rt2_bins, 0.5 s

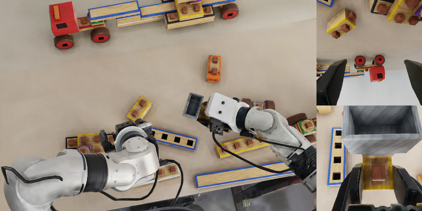R 321 -110 88, 39 65 -65, 91 -39 15, 31. L 288 75 143, 53 24 -81, -25 96 12, 70. Camera 70 17 929, 31 -3 -95, -10 -100 0

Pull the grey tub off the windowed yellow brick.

0 121 134 143 117 111 196 255 123 103 142 145 130 57 34
